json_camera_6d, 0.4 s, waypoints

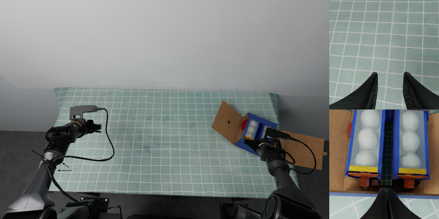R 423 160 842, 23 4 97, 91 33 -23, 0. L -332 63 800, -10 -10 99, 99 -4 10, 29. Camera 911, 0 -50 -87
{"right": {"position": [0.423, 0.160, 0.842], "rotation": [0.330, -0.943, -0.044, 0.915, 0.332, -0.231], "gripper": 0.000}, "left": {"position": [-0.332, 0.063, 0.800], "rotation": [-0.032, -0.994, -0.108, 0.994, -0.043, 0.096], "gripper": 0.029}}

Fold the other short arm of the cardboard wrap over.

{"right": {"position": [0.432, 0.158, 0.865], "rotation": [0.333, -0.943, -0.025, 0.915, 0.329, -0.234], "gripper": 0.000}, "left": {"position": [-0.332, 0.063, 0.800], "rotation": [-0.032, -0.994, -0.109, 0.994, -0.043, 0.096], "gripper": 0.030}}
